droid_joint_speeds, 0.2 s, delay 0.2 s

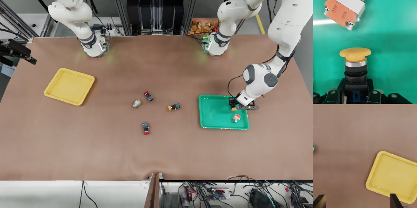R joints -2 -1 4 -82 3 77 0, 517 -485 536, -9 3 -100, 7 -100 -3, 84. L joints 9 22 -4 -135 5 160 3, 498 576 21, 0 1 -100, -4 -100 -1, 29. Camera 828 26 939, -34 -2 -94, 0 100 -2

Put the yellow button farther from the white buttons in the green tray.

[0.00, 0.00, 0.00, 0.00, 0.00, 0.00, 0.00, 0.00, 0.02, 0.00, -0.02, 0.00, -0.09, -0.01, 0.08, 0.44]
